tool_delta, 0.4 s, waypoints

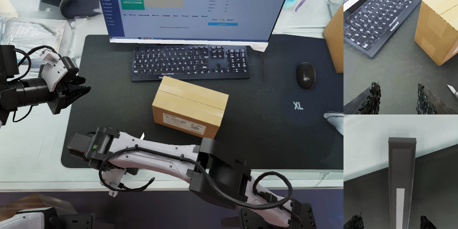R -110 783 193, 13 96 23, -90 2 43, 43. L -216 588 325, 69 57 45, 55 0 -84, 29. Camera 813, 1 92 39, 100 -1 0

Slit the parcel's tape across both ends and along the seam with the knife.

R503507519497500500499 L500500500500500500501
